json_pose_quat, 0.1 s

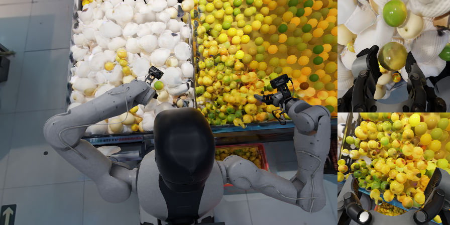R 356 -451 322, 77 29 -57, 37 -93 2, 121. L 438 96 222, 40 -12 -91, -58 -80 -15, 43. Camera 22 31 1172, 29 -2 -96, -9 -100 -1
{"right": {"position": [0.356, -0.451, 0.322], "rotation": [0.077, -0.869, -0.170, -0.459], "gripper": 0.121}, "left": {"position": [0.438, 0.096, 0.222], "rotation": [0.009, -0.924, 0.317, -0.214], "gripper": 0.043}}

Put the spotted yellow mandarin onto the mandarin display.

{"left": {"position": [0.413, 0.029, 0.216], "rotation": [-0.003, -0.898, 0.380, -0.223], "gripper": 0.027}}
